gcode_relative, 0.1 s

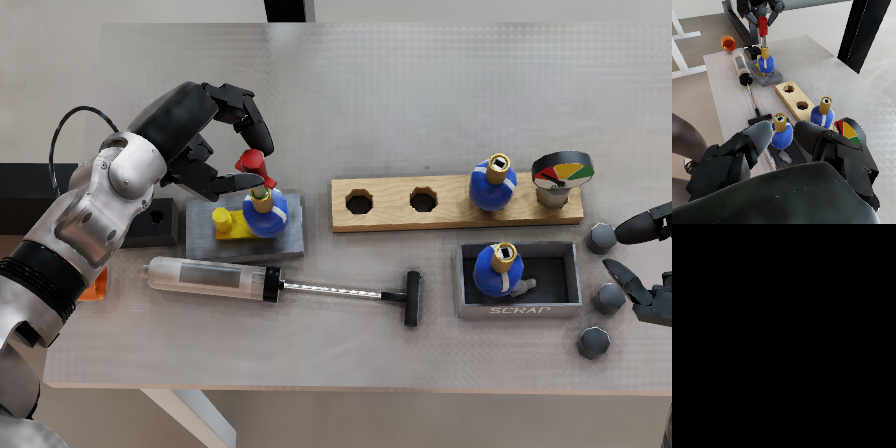R 269 -219 185, 39 82 -42, 90 -43 0, 19, tips -11 69 128, -11 97 125, -47 42 59. L 365 97 162, -17 -74 -65, 98 -22 0, 22, tips 6 69 124, 7 98 130, 45 42 56. Camera 8 -4 865, 39 4 -92, 2 -100 -3

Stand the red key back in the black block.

T1 G91 G1 X0.0 Y0.0 Z0.0 A0.0 B0.0 C0.0 S24.4
T2 G91 G1 X-0.2 Y0.6 Z5.6 A0.3 B0.2 C0.3 S5.3
